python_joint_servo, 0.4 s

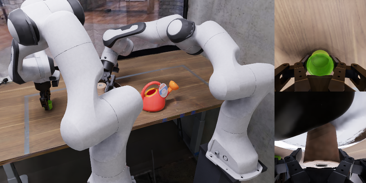R joints -4 69 40 -64 3 105 18, 597 117 55, -50 50 -71, -71 -71 0, 72. L joints 23 36 -10 -111 11 146 66, 600 395 22, 0 0 -100, -97 26 0, 42. Camera -528 386 760, 77 -34 -53, -40 -92 1
right.servo_j([-0.072, 1.202, 0.691, -1.108, 0.059, 1.830, 0.319])
right.gripper.move(0.072)
left.servo_j([0.409, 0.623, -0.175, -1.939, 0.184, 2.545, 1.160])
left.gripper.move(0.042)

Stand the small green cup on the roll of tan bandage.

right.servo_j([-0.089, 1.170, 0.695, -1.084, 0.060, 1.776, 0.336])
right.gripper.move(0.085)
left.servo_j([0.409, 0.567, -0.187, -1.957, 0.174, 2.508, 1.157])
left.gripper.move(0.002)
